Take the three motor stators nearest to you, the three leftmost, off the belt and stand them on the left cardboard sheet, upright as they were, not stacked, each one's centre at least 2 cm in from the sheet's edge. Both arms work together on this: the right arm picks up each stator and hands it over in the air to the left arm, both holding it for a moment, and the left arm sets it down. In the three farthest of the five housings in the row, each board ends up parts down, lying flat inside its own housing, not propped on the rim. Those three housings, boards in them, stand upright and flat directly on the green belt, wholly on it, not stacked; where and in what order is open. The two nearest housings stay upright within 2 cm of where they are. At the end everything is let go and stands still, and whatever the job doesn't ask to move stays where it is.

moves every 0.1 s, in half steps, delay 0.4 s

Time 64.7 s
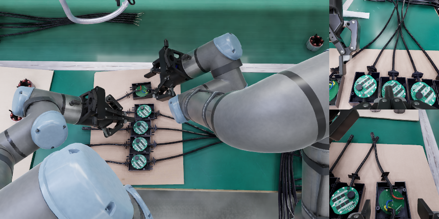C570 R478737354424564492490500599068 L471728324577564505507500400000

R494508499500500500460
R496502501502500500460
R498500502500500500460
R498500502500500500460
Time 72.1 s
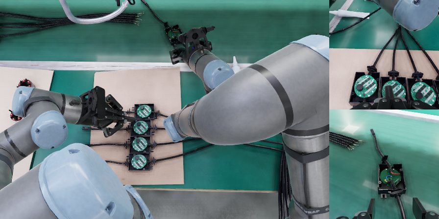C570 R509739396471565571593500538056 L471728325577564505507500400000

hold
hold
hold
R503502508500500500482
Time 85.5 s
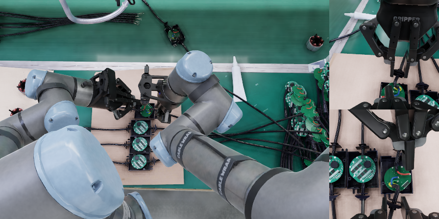C570 R489736334469595500502500600023 L477728338576564508511500401000

R500512500 L512532503
R500508504 L509522509
R500504516 L505512521
R501504528 L504506531
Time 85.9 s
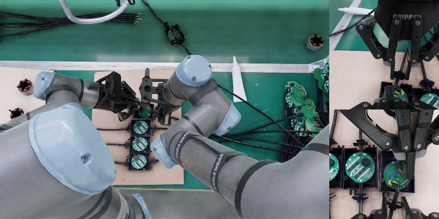C570 R489740333469595500502500600023 L480735339576564506508501400000

R501502536 L503502539
R501502540 L503502541
R500502530 L504502531
R499500522 L503502521
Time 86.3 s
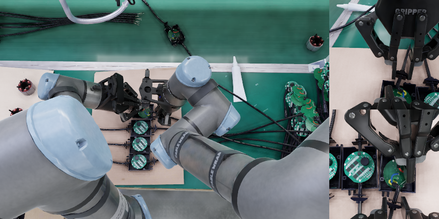C570 R489741334469595500502500600023 L481738340576564506508500400000

R500500512500500500514 L497488510
R501500506500500500510 L492474501
R506486503500500500511 L477458477
R510472501500500500511 L463446459
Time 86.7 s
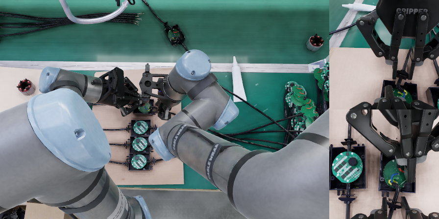C570 R489741338469595500502500600023 L481738344576564506508500400000

R507462505500500512517 L439434420
R503452506501500526507 L422428385
R495460509502500551522 L407424359
R489468511501500573522 L397422344
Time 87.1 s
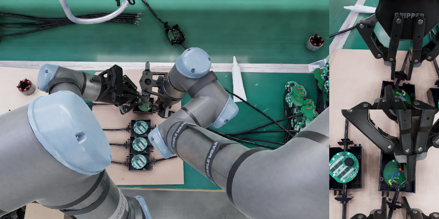C570 R489741339469595500502500600029 L480735344576564506507500400000

R485478510502498581526 L402426347
R483484510502498583524 L411432356
R487488506503498569517 L432446385
R491490505503498555513 L449460411
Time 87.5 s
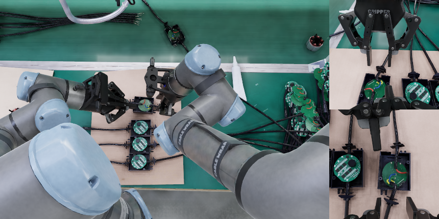C570 R489736340460591500502500600040 L470727333576564506508501400000

R496494501501500536506 L469474442
R498498500501500522500 L482486466
R500500498500500512500 L492492481
L497498490
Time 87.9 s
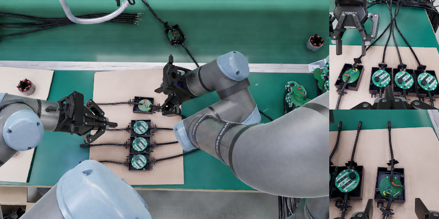C570 R487734342432573501501500600063 L459719316576565506508501400000

L501500494
hold
hold
hold
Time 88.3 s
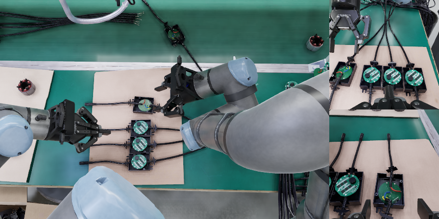C570 R487734342424565501501500600068 L456716311576564506507501400000

hold
hold
hold
R482502500500504500500
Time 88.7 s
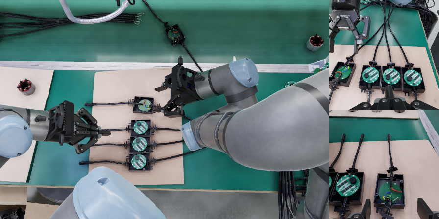C570 R487734342423564501501500600068 L456716310576564506507500400000

R466506498500510500500
R448514498500514500500
R434524496500516500500
R436534496500514500500
R440542499500508500500
R456540499
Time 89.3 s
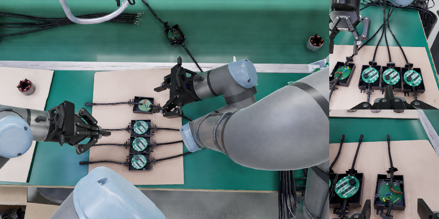C570 R485734342423564502503500600068 L456716310576564506507500400000

R470536500
R482524502500502500491
R490514503500500500491
R494508501500500500460
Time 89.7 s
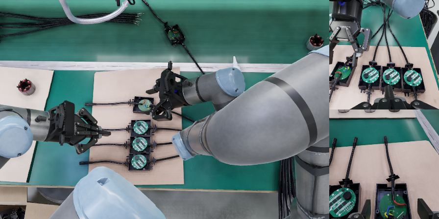C570 R478738341424564506508500600068 L456716310576564506507500400000

R496502501500500500460
R498500502500500500460
R498500502500500500460
R498488502500500500460
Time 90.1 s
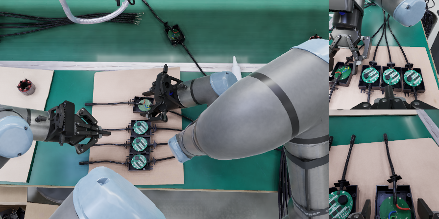C570 R475741341424564507509500600065 L456716310576564506507500400000

R498476500500500500460
R498448500500500500460
R500422500
R500420500
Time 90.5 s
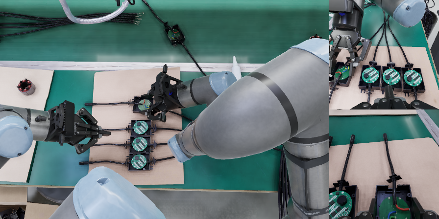C570 R475742341424564507509500600052 L456716310576564506507500400000

R502426498
R502446498
R502466498
R502480498
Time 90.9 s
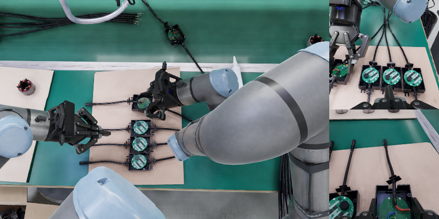C570 R475737341424564507509500600052 L456716310576564506507500400000

R500490498
R500494498
R500496498
hold
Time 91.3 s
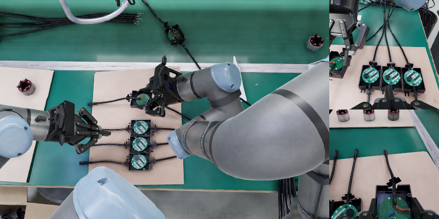C570 R475730341424564507509500600052 L456716310576564506507500400000

hold
hold
hold
hold
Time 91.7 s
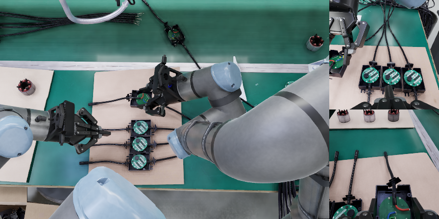C570 R475729341424564507509500600052 L456716310576564506507500400000

R501500520500506500490
R501500540500510500490
R501500591500524500490
R501500635500536500490
R501500673500548500490
R502498698500554500490
R502498712502558500490
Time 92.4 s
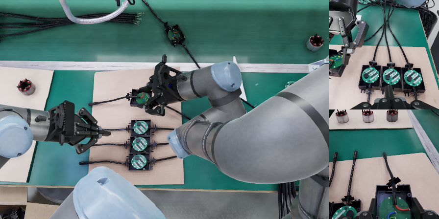C570 R475728343424564508511500599052 L456716310576564506507500400000

R499498720502560500490
R494500723502560500490
R490500723500558500490
R489508720500558500490
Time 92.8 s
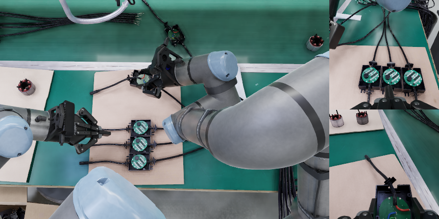C570 R475728361427565521528500596052 L456716310576564506507500400000

R487514714500558500490
R498550665500546500490
R508584616500534500490
R514602564500520500490
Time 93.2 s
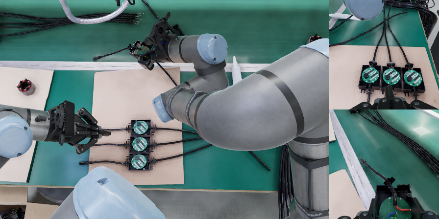C570 R474728388434564539551500586052 L456716310576564506507500400000

R519606527500510502490
R517590510
R514572502
R508548501
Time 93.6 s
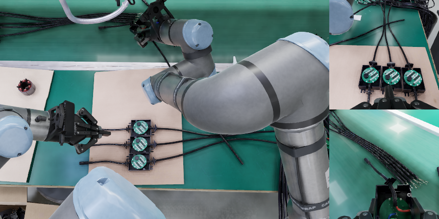C570 R473733409443565551567500574052 L456716310576564506507500400000

R504530500
R502516500
R502508500
R502506502
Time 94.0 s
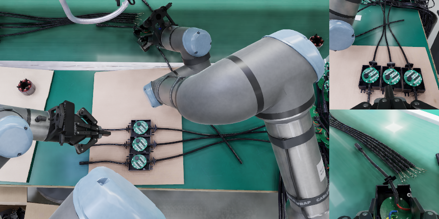C570 R475744411445564553569500572052 L456716310576564506507500400000

R502504502
hold
hold
hold
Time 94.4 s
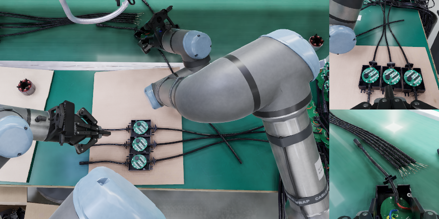C570 R475746411445564553569500572052 L456716310576564506507500400000

hold
R500500498500500498514
R500500498500500498513
R500500498500500498513
R500500498500500498513
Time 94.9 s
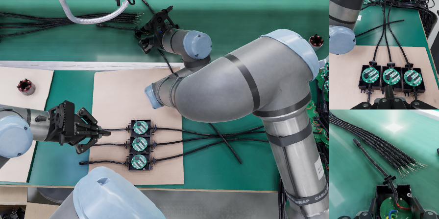C570 R475747411444564553569500572052 L456716310576564506507500400000

R505488495500500500512
R507472491
R528452471
R546440453
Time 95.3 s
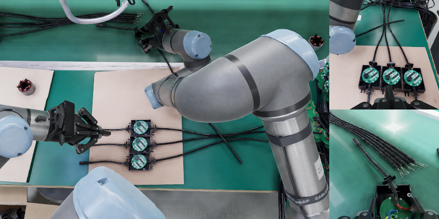C570 R475747411445564553569500572059 L456716310576564506507500400000

R564446437500500500492
R576456427500500500492
R566468436500500500491
R555478446
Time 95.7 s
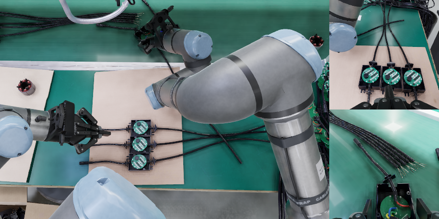C570 R477745409445565553569500572065 L456716310576564506507500400000

R537486464
R523490479
R511492489
R505494495
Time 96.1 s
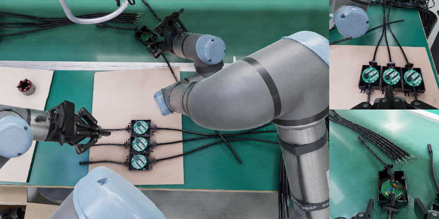C570 R485739402445565553569500572058 L456716310576564506507500400000

R502494498
hold
hold
hold
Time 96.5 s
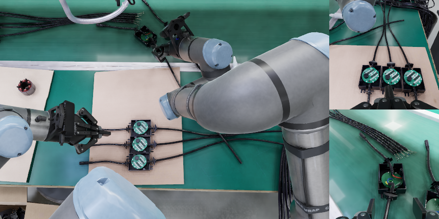C570 R488738398445565553569500572056 L456716310576564506507500400000

hold
hold
hold
hold
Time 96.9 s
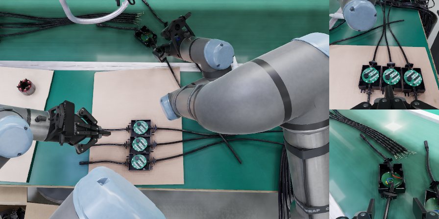C570 R489738398445565553569500572056 L456716310576564506507500400000

R498504500
R500504500
R500504498
R494506499500500500482
R490506501500500500482
R484508502500500500462
R479506505500500500462
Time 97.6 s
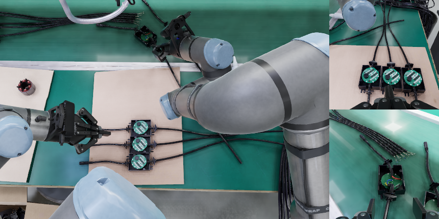C570 R489737398445564553569500572056 L456716310576564506507500400000

R479508505500500500460
R479508505500500500462
R483518504500500500472
R488528502500500500482
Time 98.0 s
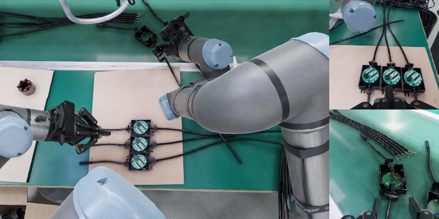C570 R487738398445565553569500572042 L456716310576564506507500400000

R494532501502500502490
R496532501
R498524500
R498514500
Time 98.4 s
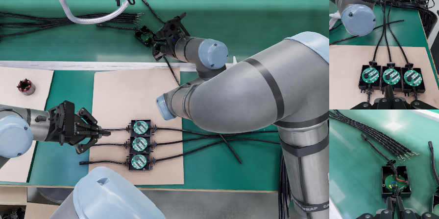C570 R485740399445565553569500572006 L456716310576564506507500400000

R500508500
R500504500
hold
hold
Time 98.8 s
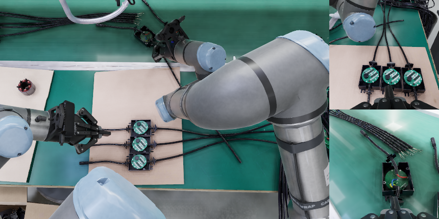C570 R484743399445564553569500572000 L456716310576564506507500400000

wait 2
R500484496
R501468494
R504454450497482494514
R506446406493466489510
R508448356490446483523
R512456320488432480523
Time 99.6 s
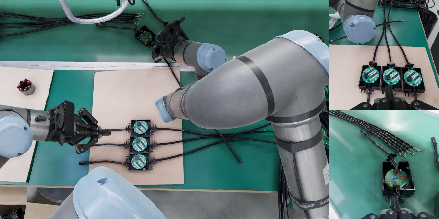C570 R484744399445564553569500572000 L456716310576564506507500400000

R513464296487424478526
R515470282487420476524
R516476276486426468517
R518480273487434458512
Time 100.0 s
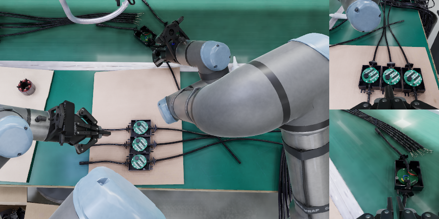C570 R485739390442568545560499580010 L456716310576564506507500400000

R518484273490442450500
R520488273491446444500
R520492291493452445500
R522494309494458449500
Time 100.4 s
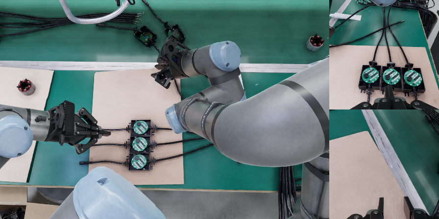C570 R486735365439576521532499595033 L456716310576564506507500400000

R519496351497468459500
R516496387498476469500
R511498427499484480500
R507498457500490488500
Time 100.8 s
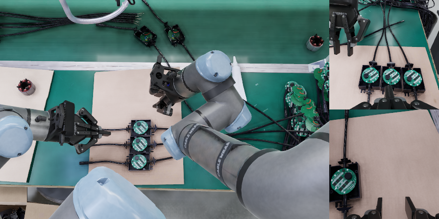C570 R488734338454589505510499600035 L456716310576564506507500400000

R505498476499494494500
R501498488
R501498494
hold
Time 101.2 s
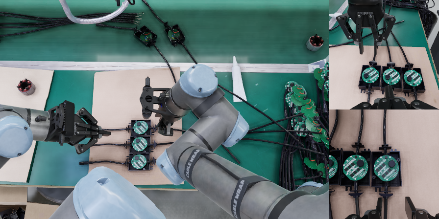C570 R490733323467595500498500600035 L456716310576564506507500400000

hold
hold
hold
hold
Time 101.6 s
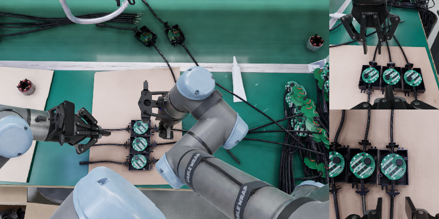C570 R490733321469595498497501600035 L456716310576564506507500400000

hold
R500514502502508500500 L514512502
R498528504502514500500 L528524503
R493544505502514500500 L556548505
R490556503502512500500 L578568506
R488552502500508500500 L578568506
R488546500 L570560505
R492532501500502500493 L550542502
